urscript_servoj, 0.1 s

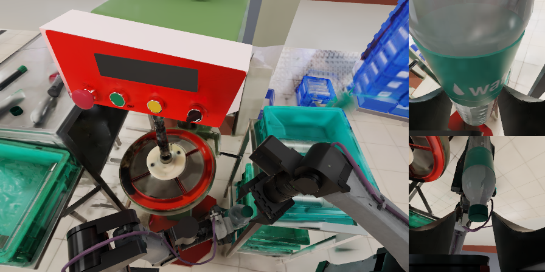R joints 51 87 103 -92 -3 105, 153 -55 271, 11 22 -97, -79 -57 -22, 56. L joints -62 95 17 73 4 12, 178 -41 93, 40 -91 -9, -90 -37 -21, 61. Camera -48 70 805, 64 -1 -77, 2 -100 3
servoj([0.8849, 1.5223, 1.7998, -1.6053, -0.0554, 1.8271]) # right
rq_move(91) # right
servoj([-1.0872, 1.6522, 0.2968, 1.2661, 0.0705, 0.2177]) # left
rq_move(76) # left

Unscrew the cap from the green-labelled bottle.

servoj([0.8980, 1.5151, 1.7849, -1.5970, -0.0329, 1.8175]) # right
rq_move(89) # right
servoj([-1.0896, 1.6891, 0.2980, 1.2669, 0.0765, 0.2220]) # left
rq_move(194) # left
